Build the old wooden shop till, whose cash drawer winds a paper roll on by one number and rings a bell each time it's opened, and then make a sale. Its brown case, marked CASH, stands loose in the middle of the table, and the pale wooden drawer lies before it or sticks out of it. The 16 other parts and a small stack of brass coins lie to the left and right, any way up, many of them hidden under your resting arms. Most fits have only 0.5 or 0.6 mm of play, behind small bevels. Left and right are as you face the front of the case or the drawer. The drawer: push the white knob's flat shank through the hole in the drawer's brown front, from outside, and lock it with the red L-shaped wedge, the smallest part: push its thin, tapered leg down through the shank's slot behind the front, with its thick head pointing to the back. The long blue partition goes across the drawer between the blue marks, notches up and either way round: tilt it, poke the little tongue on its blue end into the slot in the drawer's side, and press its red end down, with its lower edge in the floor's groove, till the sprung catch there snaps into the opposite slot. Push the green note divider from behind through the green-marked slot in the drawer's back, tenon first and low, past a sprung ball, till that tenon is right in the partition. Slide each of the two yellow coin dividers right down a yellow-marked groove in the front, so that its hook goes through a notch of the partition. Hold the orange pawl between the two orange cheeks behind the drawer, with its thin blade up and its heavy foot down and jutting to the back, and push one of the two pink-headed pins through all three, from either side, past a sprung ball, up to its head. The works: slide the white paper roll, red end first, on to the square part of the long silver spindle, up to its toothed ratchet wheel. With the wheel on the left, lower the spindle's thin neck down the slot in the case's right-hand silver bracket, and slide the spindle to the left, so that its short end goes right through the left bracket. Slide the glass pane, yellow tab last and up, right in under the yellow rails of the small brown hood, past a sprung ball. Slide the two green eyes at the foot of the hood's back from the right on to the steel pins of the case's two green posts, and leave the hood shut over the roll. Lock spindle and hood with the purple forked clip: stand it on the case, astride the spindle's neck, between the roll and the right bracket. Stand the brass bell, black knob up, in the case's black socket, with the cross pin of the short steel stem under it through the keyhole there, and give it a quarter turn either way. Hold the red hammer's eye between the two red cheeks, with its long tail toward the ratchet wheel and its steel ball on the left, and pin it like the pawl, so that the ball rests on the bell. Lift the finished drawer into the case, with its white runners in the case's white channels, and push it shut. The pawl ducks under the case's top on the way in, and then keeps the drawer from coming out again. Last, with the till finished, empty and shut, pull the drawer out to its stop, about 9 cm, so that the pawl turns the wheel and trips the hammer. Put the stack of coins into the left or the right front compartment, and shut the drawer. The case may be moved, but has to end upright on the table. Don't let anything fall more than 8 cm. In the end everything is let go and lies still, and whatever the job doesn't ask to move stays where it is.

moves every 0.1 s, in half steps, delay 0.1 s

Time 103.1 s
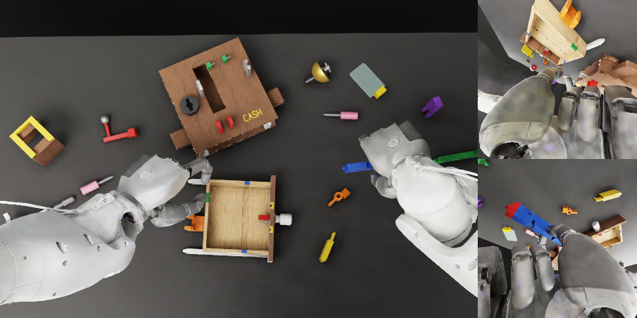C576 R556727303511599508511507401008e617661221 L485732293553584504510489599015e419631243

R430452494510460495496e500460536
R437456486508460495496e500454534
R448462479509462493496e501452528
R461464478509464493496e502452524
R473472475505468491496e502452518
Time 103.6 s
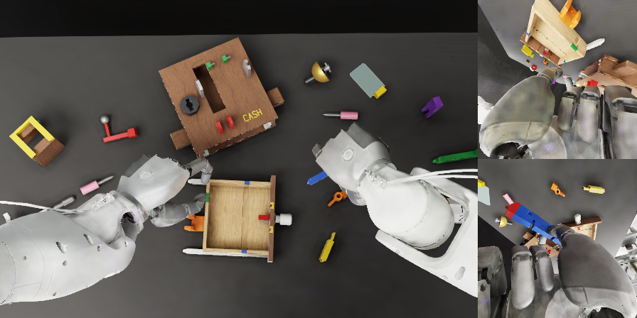C576 R539717298511598519546512412008e617650230 L485732293553584504510489599015e419631243

R483478477505474491496e502458513
R490482481505478493496e502464507
R495488485502484494496e502474505
R498492493501492496496e501484503
R501496498e500494500
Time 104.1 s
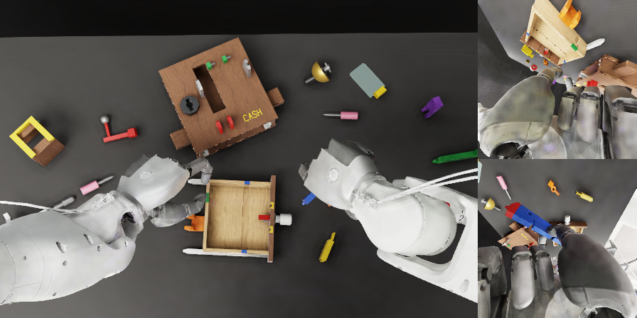C576 R535713292513596523564510424008e617640233 L485732293553584504510489599015e419631243

hold
hold
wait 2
R490504498502496501496e495500507
R462518493501488503496e480502525
R432536488501480504496e462502548
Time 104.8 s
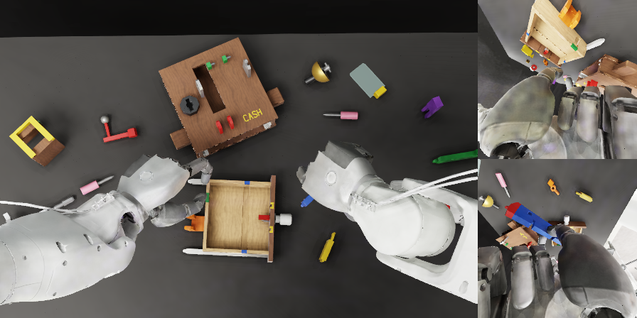C576 R533713291512596524567510426008e616640235 L485732293553584504510489599015e419631243

R409550480501472504496e440500566
R400560470503464503496e422494574
R403564463506458500496e409486576
R418566462508454495496e396478571
R441566468510454491496e388470562
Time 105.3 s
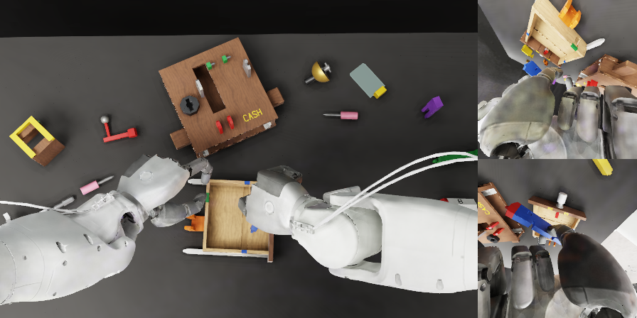C576 R510729283502596529586513451008e597638252 L485732293553584504510489599015e419631243

R462556482512456490496e389464549
R479542494514460490496e398464536
R490530505512466490496e413468522
R497520508510474491496e432474512
R501510509506484494496e460484505
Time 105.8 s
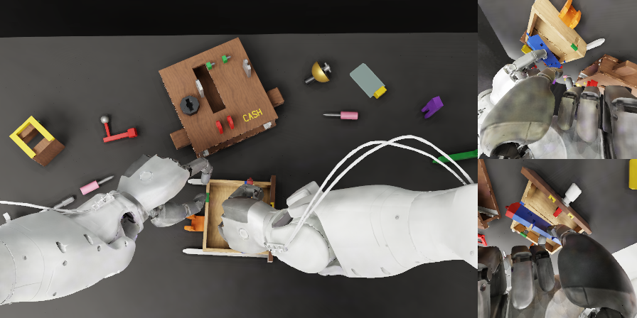C576 R503742280499592539599507487008e572630262 L485732293553584504510489599015e419631243

R501502504503494499496e485494501
hold
hold
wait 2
R498502499
R499504497
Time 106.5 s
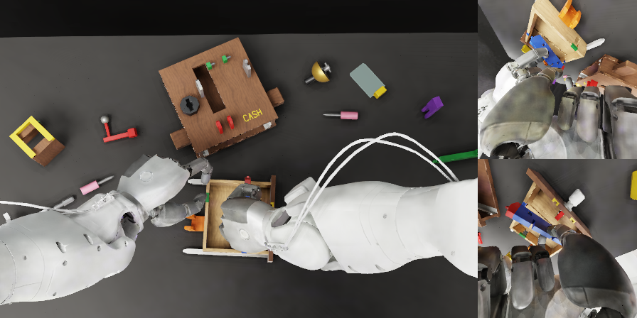C576 R503743281498591540599506492008e567628263 L485732293553584504510489599015e419631243

R499506496
R501508496e476494502
R501506498e474492501
R496504499
R499506496
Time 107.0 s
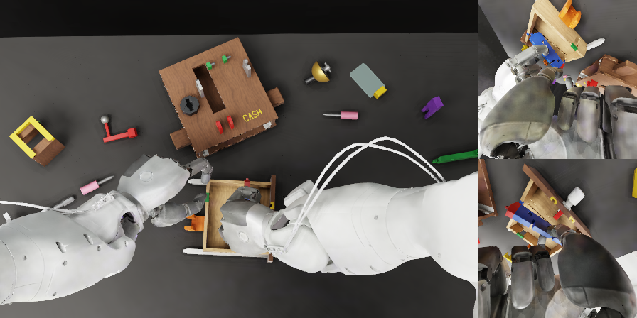C576 R503744280498591541599506492008e564628263 L485732293553584504510489599015e419631243

R502504494
R501502496499500497496
R500502494
R499502496
R500502500497500501496
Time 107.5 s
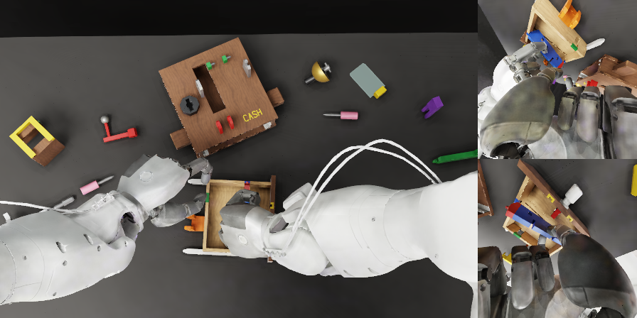C576 R503745279499592540600505492008e563628263 L485732293553584504510489599015e419631243

R500502500494500500496
R500504500492500499496
R500504500493500502496
R501504498494500500496
R500502500494502500496e494500500
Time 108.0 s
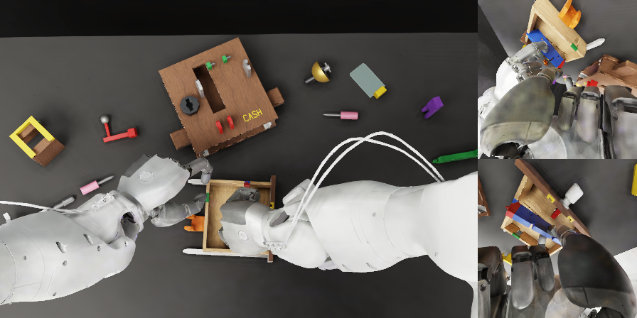C576 R503746279498594535600505492008e564629263 L485732293553584504510489599015e419631243

R500502500493502502496
R500504500494500500496
R500504500494500500496
R500502500494500500496
R500502500494500500496
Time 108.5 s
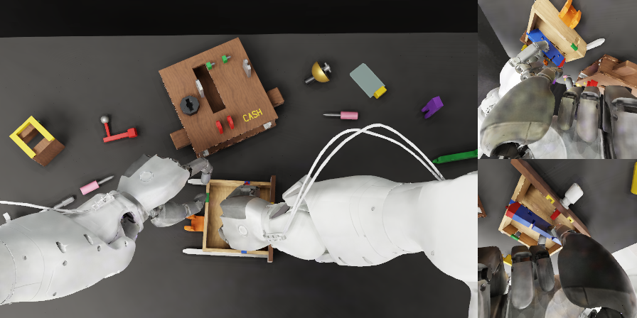C576 R503746279498595530600505491007e563629263 L485732293553584504510489599015e419631243

R501504498493500502496
R501504498493500502496
R500504500494500500496
R500504500494500500496
R500502500494500500496
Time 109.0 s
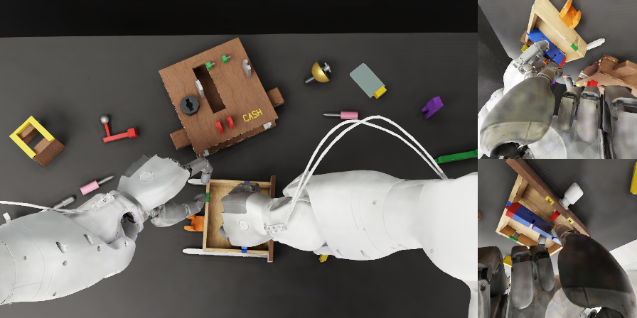C576 R503747279498597524600505491007e564630263 L485732293553584504510489599015e419631243

R500502500494500500496
R500504500
R501504498496502501496
R499502497494502500496
R498502499
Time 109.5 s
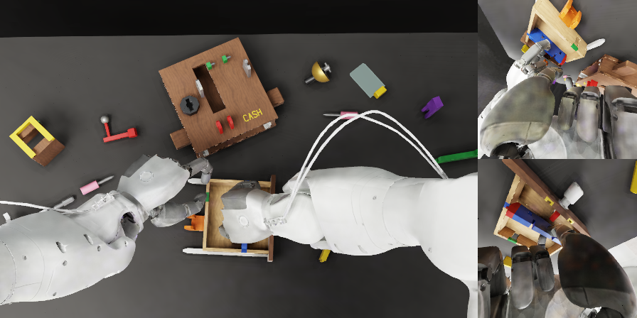C576 R503748279498598520599504491007e564631263 L485732293553584504510489599015e419631243

R500502500496500501496
R501504498494500500496e509510499
R501504498
R501504498496500501496
R501504498494500500496
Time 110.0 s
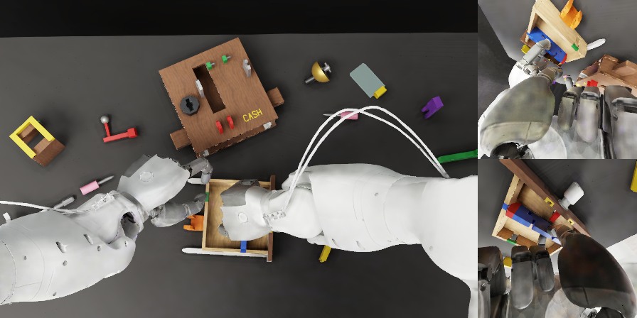C576 R503748280497599515599504491008e565633263 L485732293553584504510489599015e419631243

hold
R501504498496500501496
hold
hold
hold
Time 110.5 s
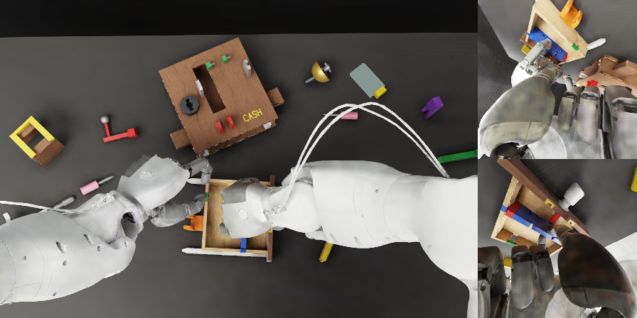C576 R503749280497599513599504490007e565634263 L485732293553584504510489599015e419631243

hold
R501500498500500500515
R501500498500500500515
R503502499498500499508
hold
hold
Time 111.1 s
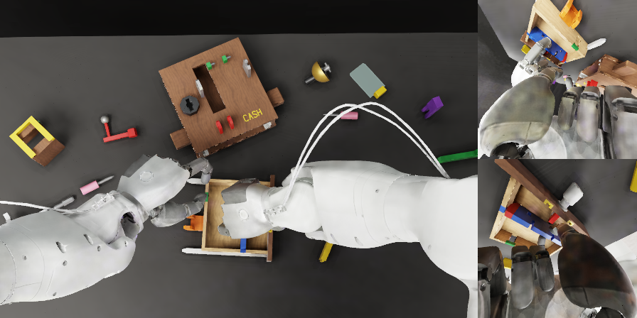C576 R503749279497599512599504490017e565634263 L485732293553584504510489599016e419631243

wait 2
R500482500
R499466496
R501460498
R501458498
R503476499
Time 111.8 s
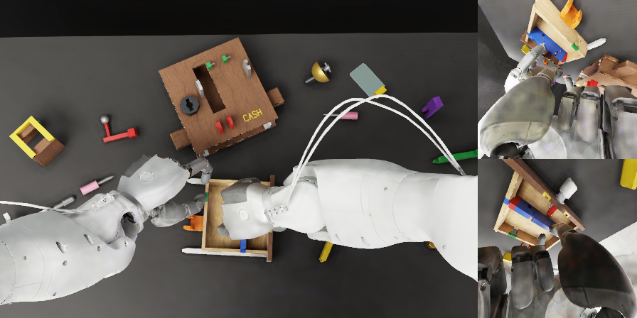C576 R503742278497599512599504490017e567629263 L485732293553584504510489599016e419631243

R502494501
hold
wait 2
R500470500
R500440500
R501462504
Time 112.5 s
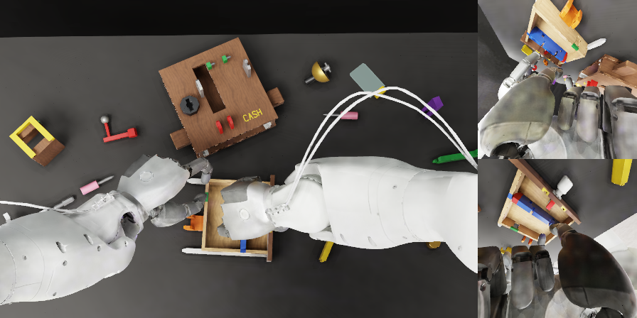C576 R503736278497599511599504490017e568624263 L485732293553584504510489599016e419631243

R501492503
hold
hold
R517504517500510500500e509502499
R564514564501540498500e536506496
R631526613501576498500e566514488
